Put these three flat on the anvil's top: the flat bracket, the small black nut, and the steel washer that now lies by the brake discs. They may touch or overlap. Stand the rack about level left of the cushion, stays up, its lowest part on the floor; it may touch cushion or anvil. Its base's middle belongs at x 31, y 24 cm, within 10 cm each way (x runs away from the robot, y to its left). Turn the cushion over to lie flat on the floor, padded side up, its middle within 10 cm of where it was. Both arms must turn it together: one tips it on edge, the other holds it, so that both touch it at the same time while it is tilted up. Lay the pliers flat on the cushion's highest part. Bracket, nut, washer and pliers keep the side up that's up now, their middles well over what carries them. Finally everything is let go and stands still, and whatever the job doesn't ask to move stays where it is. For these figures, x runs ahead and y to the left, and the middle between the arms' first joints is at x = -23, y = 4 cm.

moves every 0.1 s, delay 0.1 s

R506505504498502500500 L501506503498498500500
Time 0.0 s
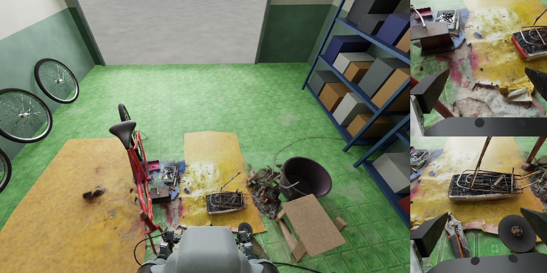C547 R555827341485558580598501518102e588753197 L454825338509556583599500489101e432755194

R512510508497504500500 L501511506497497500500
R526520518494508500500 L504522514494494499500e502523519
R537530524491511501500e499528525 L504532518491491498500e504532528
R543533530491513500500e501532533 L509535523491491498500
R545535531490513500500 L508537523490490498500
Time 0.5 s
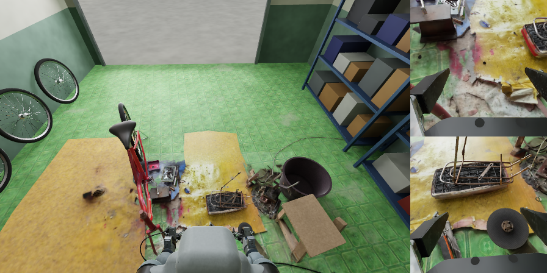C547 R569839348495568573600504503102e587762206 L454838345500566575600499502101e436765203

R544535531490513501468 L508538524489490497500e516535542
R545535531490514500468 L507538525490489497500e511532545
R545537530490514500460e506526548 L507538525490490499500
R544537530490514501461e513522552 L509540523489490498500
R545538529489513499471 L508539523489490498460e521523550
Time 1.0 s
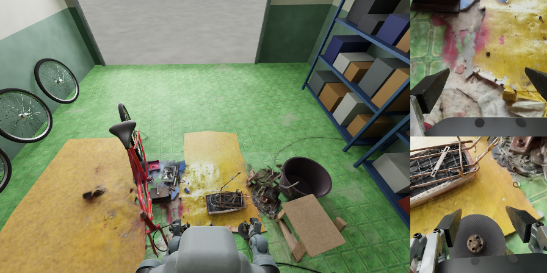C547 R592858361510581558597505477053e587776227 L458857355489580559598498522101e448780224

R542539528489513500485 L505539523489489498460e514519552
R540538527490513501500e516510557 L506538523490491499460
R542537524490512500500 L508537522490491498460
R531527518492509500500 L504528515492493498466
R519519511495506500500e511498531 L501517512495496500479e494504529
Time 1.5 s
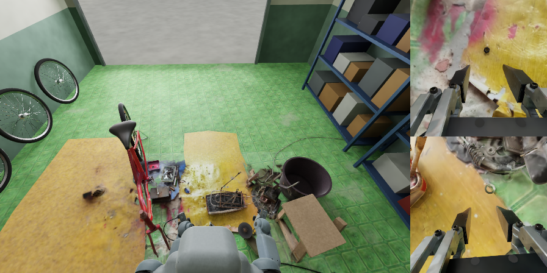C547 R611876373519590540590501456038e592782251 L461875366482589542592500538033e457788245

R510510505497503499500 L501509505497498500492e493502515
R504504501 L501503502
hold
hold
hold
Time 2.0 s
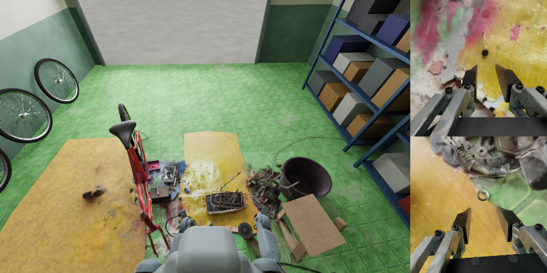C547 R614879374520590537589499454038e595782258 L461877367481590539592501540026e454789252

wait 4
R501503502 L498503502
R503505504 L497505505500502500500
R506510509e516493513 L495510510501504500500e473500513
R509514513e520491519 L494514513500506500500e465500519
R512515512500499499500 L491515513500507502500
R508516510 L496514514501506501500
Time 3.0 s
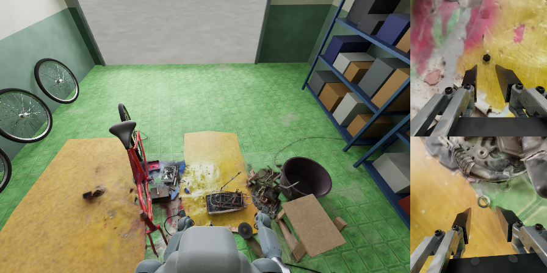C547 R615884378519591538589500454038e599780264 L459882371485590541594501533026e446788257

R507513506 L497513507500503500500
R505510503e509494511 L497510504e478497514
R502506502e512493508 L499506502e476496513
R500500500 L500500500500500500500
R500500500500500500500 L500500500500500500500
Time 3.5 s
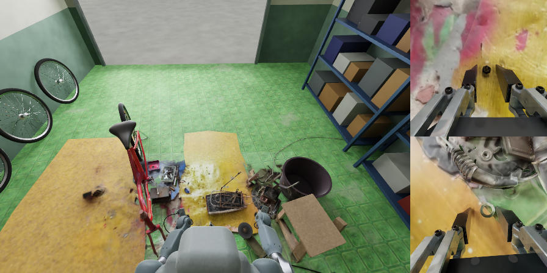C547 R617887380520590538589500454038e601779268 L458886374486590542595501531026e438787263

R496496502
R498496501
R501497501
R502499500
R502499499
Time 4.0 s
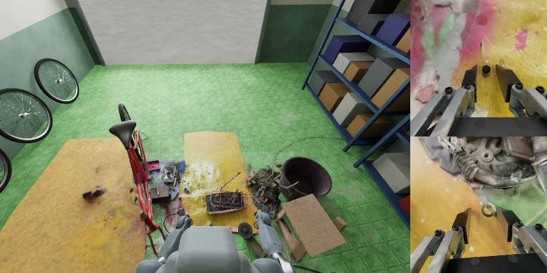C547 R616886381519590539589502454038e602778268 L458886374486590542595501531026e438787263

R502499499
R502499500
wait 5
R502501498 L500500499
R504502497499499499500 L500500497499501501500
R504503498 L500501497e486497506
R502504499e510494506 L501502498e482496508
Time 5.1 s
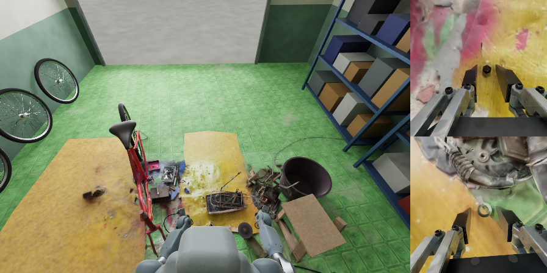C547 R617886380519590538589501454038e603777268 L458886374486590541595501531026e437787264

R501504500e511493507 L501503498
R502504500 L501504498
R499503500 L501504497
R499503499 L501504496e493498504
R499503498 L501504496e493498503
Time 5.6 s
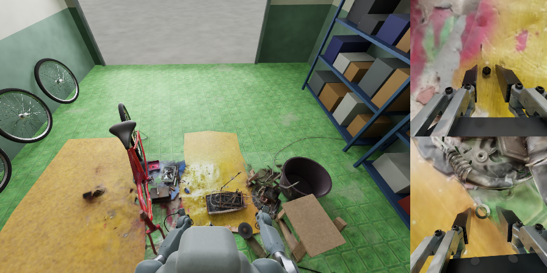C547 R618887381519590539589501454038e605776269 L458886374485590542595501531025e433786266

R499503498 L501504496
R499503498 L501504496
R499503498 L501504495
R499503498 L501504495
R499503498 L501504495
R499502498 L501504495
R499503498 L501504495
R499503498 L501504495
R499502497 L501504495
R498502497 L501504495
R498501497 L501502495
R499499497 L501499495
R499499498 L501499495
L502500497e494498502
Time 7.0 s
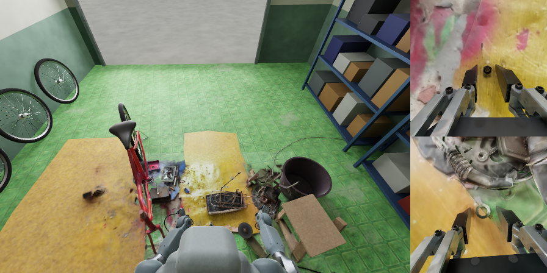C547 R618887380519590538589501454038e606776269 L458886373485590541595502530025e431786267

R500499500500500499461 L502500499500500499474e491497504
R500499500500500499461 L502500499500500500474
R498499501500500500473e507495504 L501499500500500500485
R499499501500500500479e508495504 L502499500500500500490
R500499501500499499479 L502499500500500499490
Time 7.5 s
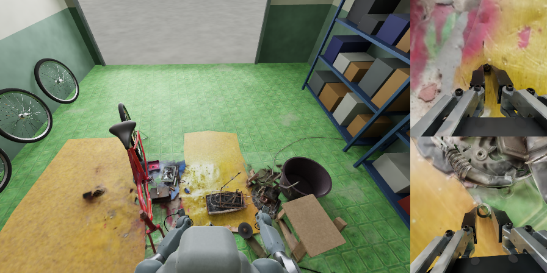C547 R618887380520590538589500454021e607775269 L458886373485590541595502530011e430785267

R500499501500500500479 L502499501500500499490
hold
hold
hold
hold
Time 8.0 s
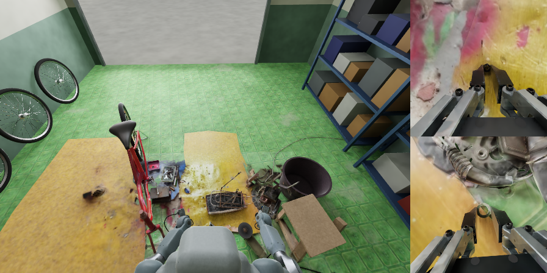C547 R618887380519591538589500454021e607775270 L458886373486590541595501530011e430785267

hold
hold
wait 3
R500496499 L500497500
R499492498 L500494500
R496485494 L501490501
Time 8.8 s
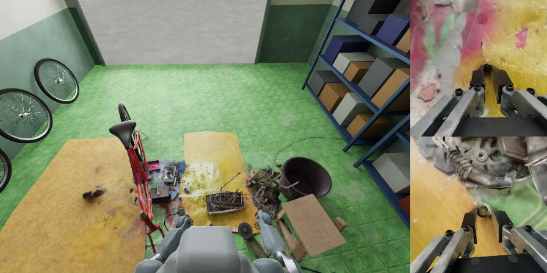C547 R618885380520590538589500454021e609774269 L458884374486590541595501530011e429785268

R493479491 L501487501e490497503
R477478492501495500490e517489490 L505489511501497501490e498498513
R463480494501491500490e517488494 L508490524503495502490
R445486494500487500490 L516495534503492502490
R433489495501485501490 L514501539503490503490
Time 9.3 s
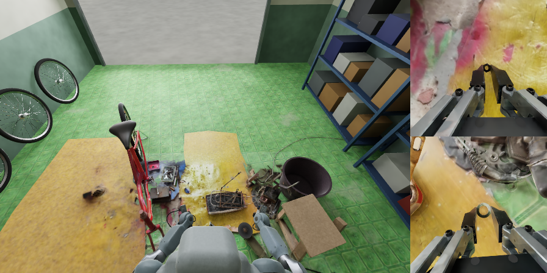C547 R605875377517590540593499463021e613771265 L462879381481589542593502537011e433784276

R428490494501484501490 L509500543503488503490
R428491493500484501490e499500508 L501499542503487504490e529491548
R427492494501484501490e499500513 L491493539503486504490e521487546
R429490496502483500490 L483488536503486505490
R429492495501484500490 L475484530504486505490
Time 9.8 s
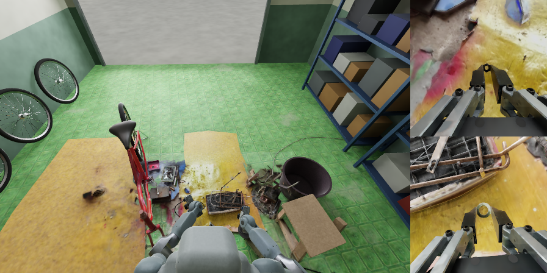C547 R570871376504589545600500491021e611772269 L462876403466584542581504558011e447781294

R427493496501484501490 L470482525504486504490
R428493499501484501490e487504526 L465480520503487504490
R429494500501484501490e486503532 L465478518503488504490e493486523
R430495505502484500490 L464478516503488503490e489486521
R429498506501484500490 L460476516503489504490
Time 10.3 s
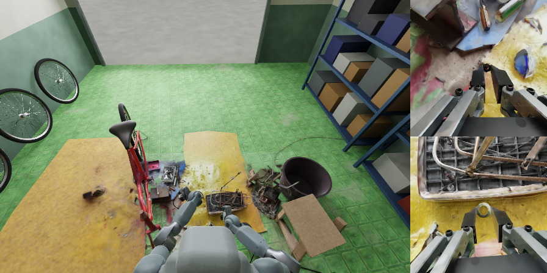C547 R533868377491588546598500519021e603775280 L446865414451579538565504576011e450775306

R430501508500484500490e472502539 L461478513503490503490
R433503511501484500490e471498544 L461479511503490503490
R435508514502484500490 L460482509503490503490
R435514513501484500490 L462483509503491502490
R441520513501486499490 L467493508501494502490e492487515
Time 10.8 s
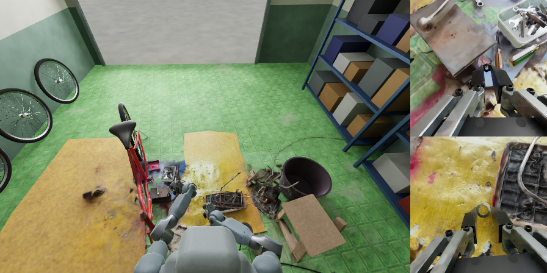C547 R497870382476587543589501546021e587775299 L428855421442574534552502586011e446770314

R448524515501487499490e454489539 L472501508500496501490e495485517
R464529514500491499490e459488533 L478506507
R480530517501495497490 L482510505
R493527511500498498490 L491512501
R498522506 L496510499
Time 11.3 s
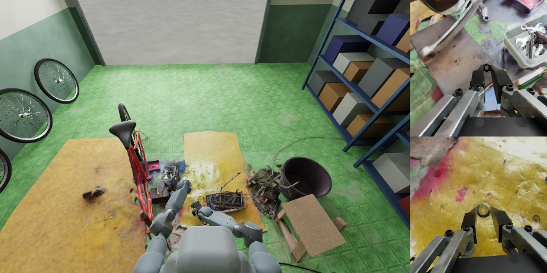C547 R478882389470587540581501559021e569773312 L418857425440574532549502587011e446764320

R503514504 L499507498
R501507501 L500505498
R499503500e498496506 L501503499
Re499496506 L501502499
R500500501501499499514 L501501499500500500514
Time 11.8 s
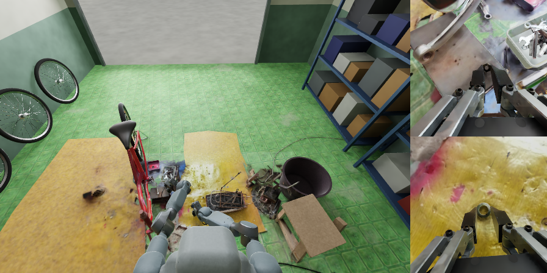C547 R479886390471587539581500559021e565772313 L417859425440574532549502587011e447763321

R500500500501500500512 L501501499500500500514
R499499499500500500510 L501501499500500500511
R499500498 L501501499
L501501499
hold
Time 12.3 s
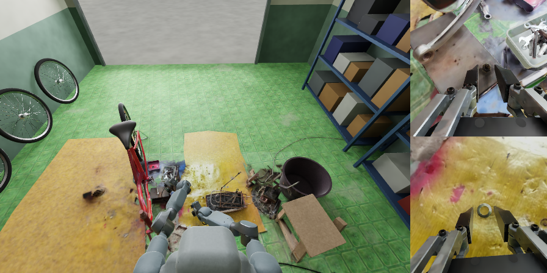C547 R479886390471587540581500559032e566771314 L418859425440574532549502587023e447764321

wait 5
R500495500 L500497500
R500490500 L500493500
R508480498501496499500 L502487500
R516473495502492498500 L505483500
R533472489505484495500 L520489499500502498500
R542472482506477494500e563467517 L532496496499504497500
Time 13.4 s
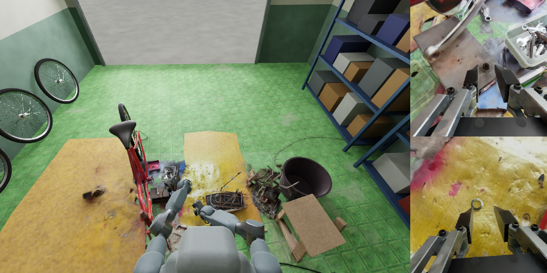C547 R486877388471587539573494568032e579766316 L421853424441574532549502587023e445766318

R553477479506474493500e565457517 L541506490498505496500
R555478481507473492500 L547510488497506496500e503507492
R558485480506473492500 L548513484497506496500e502508491
R559490482505473493500 L543512483498506497500
R563496487506474492500 L542516478497506496500
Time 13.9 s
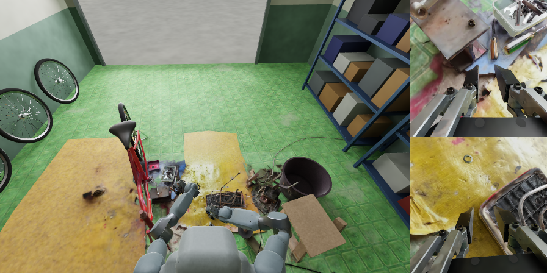C547 R515868378465588533532478592032e607747320 L443858416448579533557503582023e446771312

R565498491506475491500 L542517475497506495500
R564499497506473491500 L541517474497506495515
R564499506507472491500 L540517473497506495515
R562498521507471490500e512478500 L539517472497506496510e498508487
R557497531507471489500e504484504 L538518471496506496500e498506489
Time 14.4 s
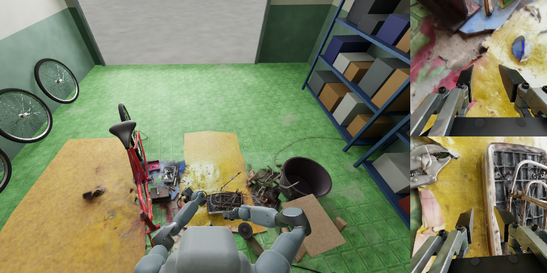C547 R546868376464590525476466591032e618731320 L463867402459585533565502576037e448776304

R546492545508471489500 L535517472497507497500
R538491550508470489500 L535518471497506496500
R528491555509471490500 L537518470497506495500
R527493554508473490500 L535516472497506496500
R519495541506481493500 L525512479498504497500e498501497
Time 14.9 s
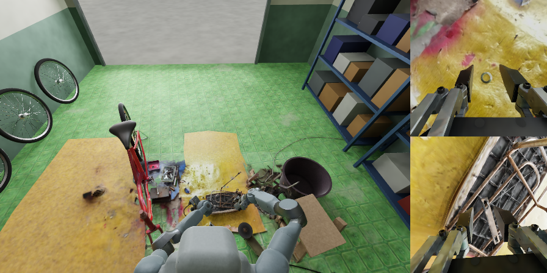C547 R563864399468593518427464558032e612726327 L480875387467589532572502569037e448780298

R515497530504489495500e484505509 L518509486498503498500e496499502
R510501512502495497500 L504502498
R503501504
R500502498 L498500502
R500501498
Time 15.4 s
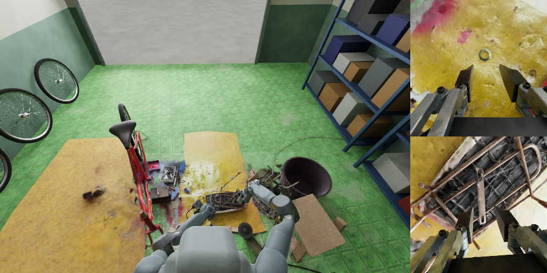C547 R566863406470594519420465549032e607727331 L484877384470590531574502567037e448780297

R501501498
hold
hold
hold
hold
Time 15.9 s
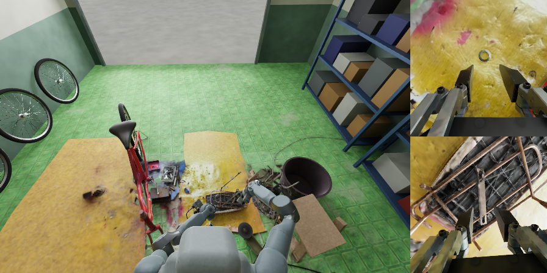C547 R567863406470594519420465549032e606727331 L484877384470590531574502567037e448780298

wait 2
R498503500 L499502501
R496507500 L497504503
R491513500 L494509505
R488516500500499500500 L492513508
R490516499 L492514507e500494511
R494514500 L493513506e499494512
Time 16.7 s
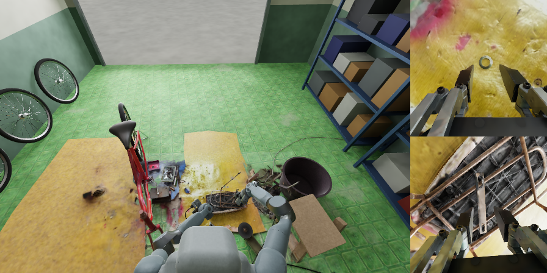C547 R563869405470594518420465549032e603731332 L482882386470591531574501567037e449779300

R498512501 L494509506
R499510501 L497508502
R500506501 L502506500
R499504501 L502503500
R498501501 Le497498504
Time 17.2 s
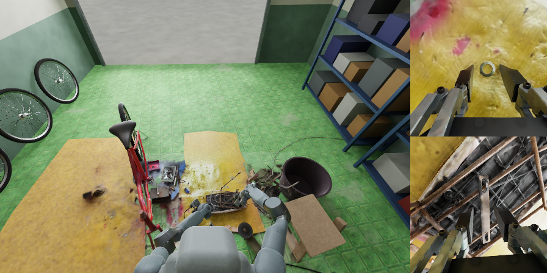C547 R563874406471594518420465549032e599735332 L480886388470590531574502567037e450777303

L501501499e496498503
R498500500500500500467 L500501499501500500462
R498500500500500500467 L499501499501500500462
R498500500500500500478 L500501498500500500475
R499500500500500500487 L501501498500500500479
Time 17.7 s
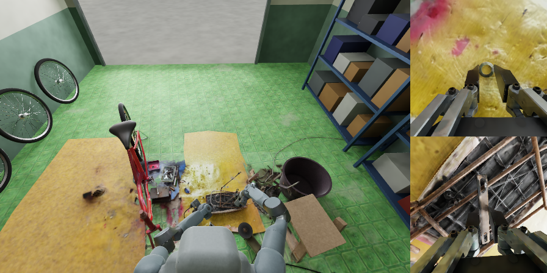C547 R563874406471594518420465549014e599735333 L480886389470590532574501567021e449777303

R499500500500500500487 L501501498500500500479
R499500500500500500487 L501501498500500500479
L501501498
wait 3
R501495500 L500498499
R501491500 L500495499
R503482497499502501490 L498487502
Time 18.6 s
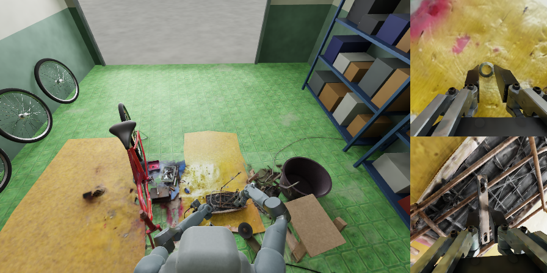C547 R562873405471594518420466549014e602733331 L480886387469590531574502567021e448777303

R504475492499504501490 L496480506501499500490
R502471475497513503490 L487476513502495501490
R497470458495520506490 L478474518503493502490e488490513
R484473444493525508490 L468471524504490504490e488488517
R473475440492529509490 L461470527504489506490
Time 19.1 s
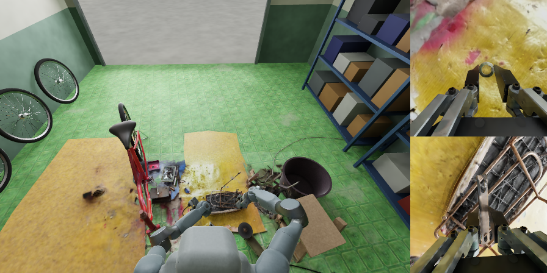C547 R565860391472594521441466573014e617725324 L471876391463588529567503574021e443775306

R453483446491529510490e526506472 L461472526504489505490
R443491454491529510490e511519480 L456474525504488505490
R432499469492528510490 L455474524504487506490
R431505481493527508490 L456473524504488506490
R428510491493526508490 L456475522504488506490
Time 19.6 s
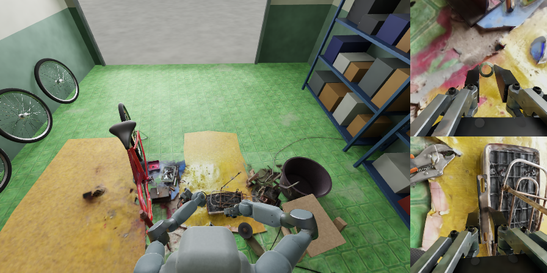C547 R537857374470592525495473596014e620733315 L452865401450583525550505586021e441770312

R429514495493526508490 L454476520504488506490
R433518503493527507490 L452477517504488505490
R434520505492528507490 L451478515504488505490
R437523512493528507490 L449482512503488506490
R441526517493528506490 L450485509503489505490
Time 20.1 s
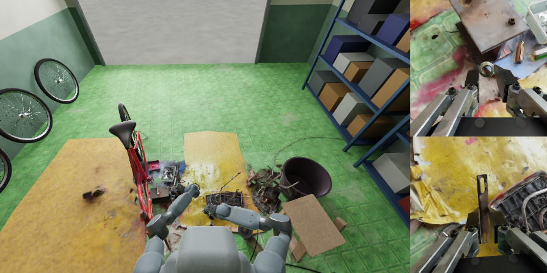C547 R501865376470591527545488589014e598755318 L429856408438576517531504595021e440765318

R449529524493526505490e435527505 L457491508503492504490
R455530531495522504490 L461497507502494503490
R471533529497516502490 L471503505501497501490
R483535522498510501490 L479506505
R497531514499506499490e466498506 L487506505
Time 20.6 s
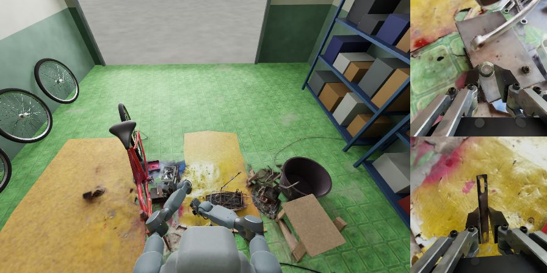C547 R478880388471591529572501570014e570766320 L412857410434574514523502597021e440762321

R503524509500503498490e477495506 L493505504
R507515506 L499502504
R508510504 L500501503
R506505503
R503502501
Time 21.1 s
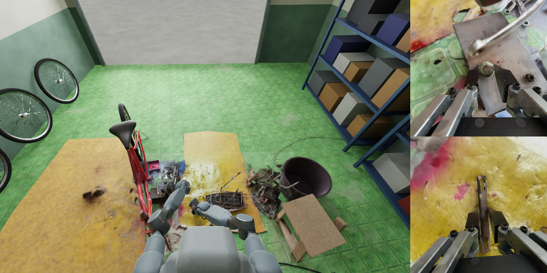C547 R478886390473592529573500568014e561766321 L410859411433573514523502597021e442761322

R503502501500500500514 L500500501500499500514
R503502501500500500514 L500500501500499500512
R504501502500500499511 L500500501500500500510
R503501502e501496504 L500497503e496497502
R502500502 L500497503e496496502
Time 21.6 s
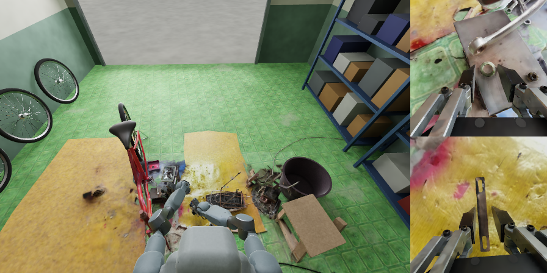C547 R478887389473592529573500568025e560766321 L411860411434574513522502597032e443761323

R501499502 L499497503
L500498502
L500499501
hold
hold
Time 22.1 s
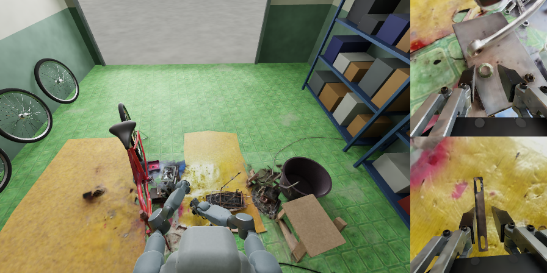C547 R479886390473592529573500568025e561765322 L411859411433573514523502597032e442760323

hold
hold
R500495501 L500496500
R500490501 L500493499
R506481497500498501500 L505487501
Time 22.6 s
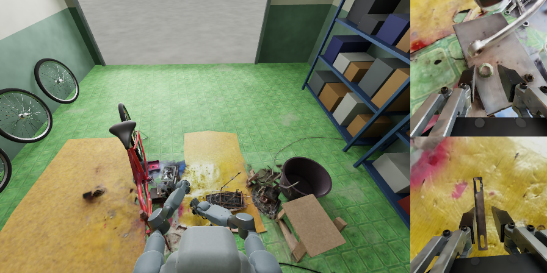C547 R479885390474592529573499568025e565764322 L410857411433573514522502598032e441760323

R513474492500497501500 L510484500500502499500
R529472486500494501500 L526488503500505497500
R535471478500491502500e560474509 L538495504499507497500
R547476475500489501528e563467508 L550503501498509496500
R549478474501487500528 L553506499498510496500
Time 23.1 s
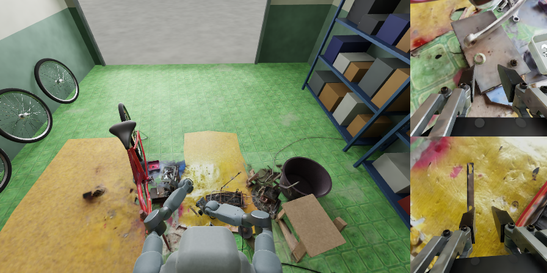C547 R496872382469592526565500576033e588756323 L424852412437576517530502596032e437761321

R552484475500488500520 L553511492497510496500
R553489476500489501505 L553513489497511495500
R557494482500489501500 L550516484497511495500
R560497485500489500500e539469490 L548518481497511495500
R562498494500489500500 L548520477497511495500
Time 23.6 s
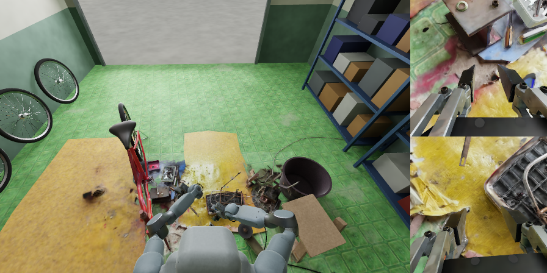C547 R524867372463591520548500588053e612741319 L448859406447581524546504589032e440766317

R563499499500488500500 L548520476498511495500
R565499511501489499500 L547521474497511495500
R564499517500489499500 L546521474497512495500
R557498530500488499500 L544521473497511495500e501508489
R553497540501487499500e494500506 L544522471497511495500e502508490
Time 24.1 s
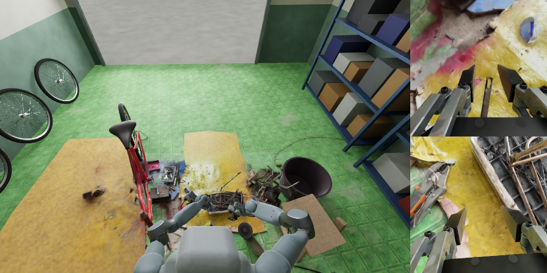C547 R553866374458590510526502597053e620732318 L470869393459587529562503578032e441772310

R533494550502488499500e481508515 L541520474498511495500
R515494554501490500500 L541520473497510495500
R500494542501493500500 L530515479498507497500
R500496533502497499500 L521510485498505498500
R501499514 L509505493499503499500
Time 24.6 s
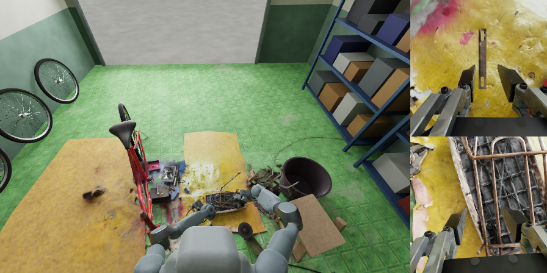C547 R561863394457590504509500600053e612734325 L485876382469590531573502568032e443775306

R500500505 L504502496
R502501500 L502501497
L501501498
L500501498
L500501498
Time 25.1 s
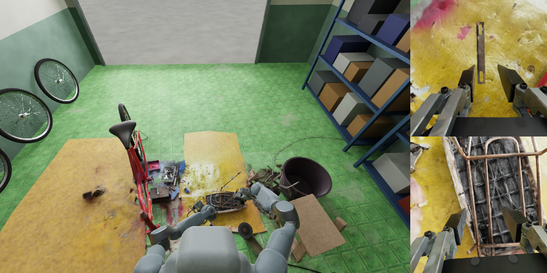C547 R561863396457590504509499600053e609734326 L486877382470590532574501567032e443775306

L500501498
hold
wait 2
R498504500 L496502501
R497507499 L493503503
R494515498 L487509506
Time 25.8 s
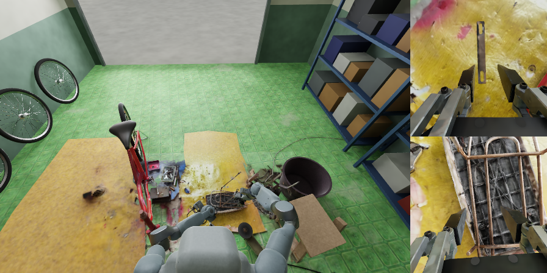C547 R560864395457590504508500600053e607736327 L485877382470590532574501567032e443775305

R492521499 L483513509500498500500
R492521499 L484514509
R494518500 L491513508
R497513501 L498510505
R497510501 L499509502e505497506
